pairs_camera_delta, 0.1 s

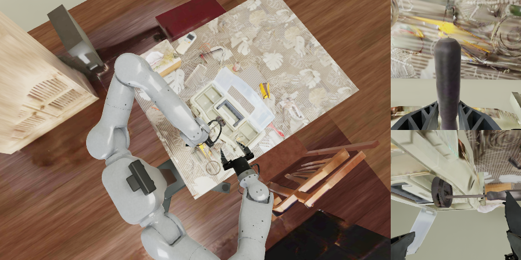R 155 75 959, -36 -70 61, -91 40 -7, 77. L 49 22 1028, 20 8 98, -67 -72 19, 15. Camera 1213, 0 -19 -98

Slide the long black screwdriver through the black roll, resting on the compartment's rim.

R: grip=+1 | L: position x=+20 y=-19 z=+1 rotation rx=+0.0 ry=+0.0 rz=-0.7 grip=-4
